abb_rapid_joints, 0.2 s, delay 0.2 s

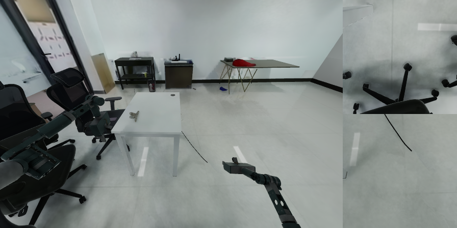R joints -101 78 99 -101 21 46 -8, 589 -401 -100, 72 2 -69, -1 -100 -4, 80. L joints -145 -68 134 -60 -46 97 64, 676 464 91, -1 0 -100, -100 -7 1, 80. Torso joints 0. Base. Camera 102 0 671, 82 2 -57, 1 -100 -1
T_ROB_R: MoveAbsJ [-100.9,78.2,98.8,-101.1,21.2,46.3,-7.8], vmax, fine, tool0;
T_ROB_R: g_MoveTo 80.0;
T_ROB_L: MoveAbsJ [-144.5,-68.2,133.6,-60.4,-46.2,97.1,64.1], vmax, fine, tool0;
T_ROB_L: g_MoveTo 80.0;
Set_torso [0.0];
Set_base [0.0,0.0,0.0];

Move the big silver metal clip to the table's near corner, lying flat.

Set_base [19.0,-5.8,0.0];
